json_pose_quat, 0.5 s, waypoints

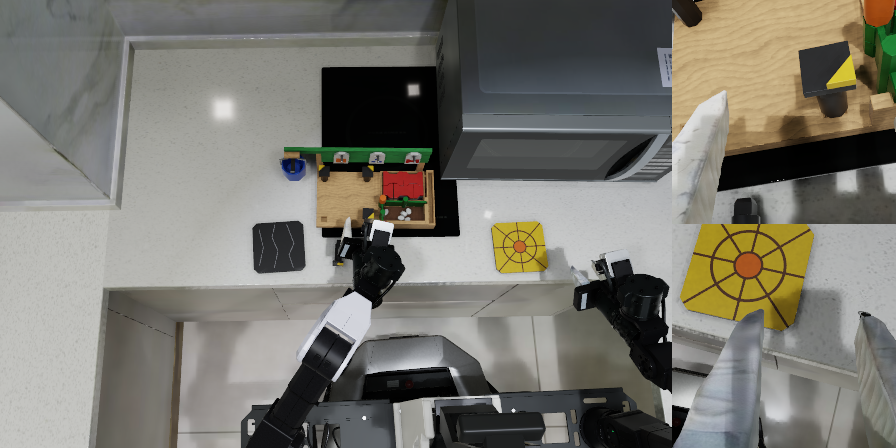R 302 -266 165, 76 16 -63, 20 -98 0, 40. L 425 147 72, 88 -4 -47, -17 -95 -24, 68. Camera 59 219 1336, 28 -1 -96, -3 -100 0
{"right": {"position": [0.302, -0.266, 0.165], "rotation": [0.044, -0.898, -0.091, -0.428], "gripper": 0.040}, "left": {"position": [0.425, 0.147, 0.072], "rotation": [0.059, -0.845, 0.138, -0.513], "gripper": 0.068}}

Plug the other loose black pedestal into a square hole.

{"right": {"position": [0.302, -0.266, 0.166], "gripper": 0.041}, "left": {"position": [0.394, 0.168, 0.070], "rotation": [0.225, -0.734, 0.543, -0.340], "gripper": 0.069}}
